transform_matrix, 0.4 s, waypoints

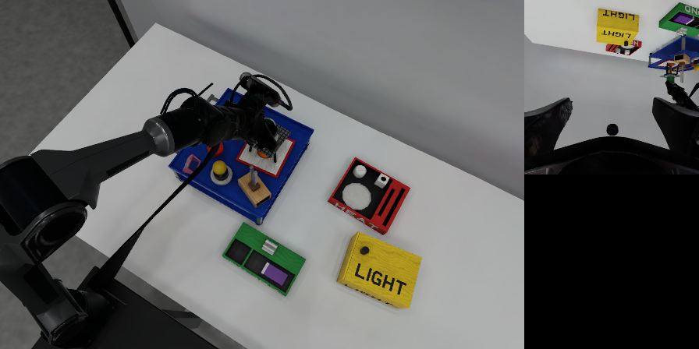R 98 -258 322, 88 22 -42, -27 96 -7, 99. L 502 189 208, 62 -16 -77, 25 97 0, 39. Camera 167 1 835, 34 20 -92, 52 -86 0
right matrix: -0.391 -0.267 0.881 0.098 -0.170 0.961 0.216 -0.258 -0.905 -0.065 -0.421 0.322; gripper: 0.099
left matrix: -0.748 0.247 0.616 0.502 0.190 0.969 -0.158 0.189 -0.636 -0.001 -0.771 0.208; gripper: 0.039

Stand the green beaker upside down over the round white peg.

left matrix: -0.770 0.126 0.626 0.488 -0.031 0.972 -0.233 0.172 -0.637 -0.199 -0.745 0.274; gripper: 0.000
